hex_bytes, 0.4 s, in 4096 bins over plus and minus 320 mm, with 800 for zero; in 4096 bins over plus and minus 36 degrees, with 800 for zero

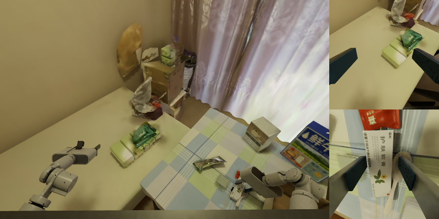R 421 911 308, -23 95 19, 74 30 -60, 52. L -422 761 471, -1 65 76, 100 4 -1, 94. Base. Camera 949, 0 71 71, 100 0 0

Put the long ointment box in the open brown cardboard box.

7FD7FB8068008008007F0800800800800800800000800800800
